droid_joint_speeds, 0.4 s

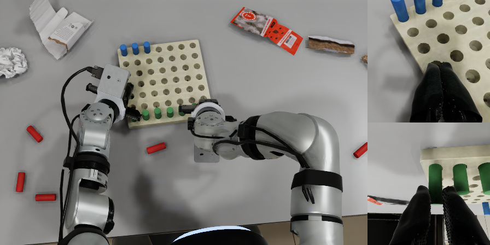R joints -82 -28 118 5 -30 19 47, 362 -57 48, 57 -8 -82, 13 99 -1, 12. L joints -42 15 -17 52 -11 26 -20, 437 103 23, 71 -36 -60, -46 -89 -1, 0. Camera 7 31 963, 34 -4 -94, -11 -99 0

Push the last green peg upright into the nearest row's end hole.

[0.19, 0.10, 0.14, -0.13, -0.33, 0.60, 0.08, 1.00, 0.00, 0.00, 0.00, -0.02, 0.00, 0.02, 0.00, 1.00]
